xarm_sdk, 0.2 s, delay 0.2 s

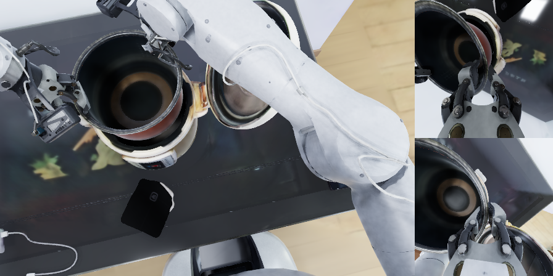R 612 62 339, 33 21 -92, 67 -74 7, 16. L 499 252 339, -15 -37 -92, -30 90 -31, 17. Camera 237 35 919, 23 -5 -97, -22 -98 0
right.set_servo_cartesian([611.7, 62.0, 338.9, 175.4, -22.9, 44.2])
right.set_gripper_position(115)
left.set_servo_cartesian([498.6, 251.8, 339.3, -161.4, -14.5, -166.2])
left.set_gripper_position(122)

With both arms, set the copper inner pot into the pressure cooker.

right.set_servo_cartesian([611.8, 62.7, 302.7, 175.9, -24.0, 44.0])
right.set_gripper_position(0)
left.set_servo_cartesian([498.6, 253.5, 305.4, -162.0, -13.5, -165.5])
left.set_gripper_position(0)
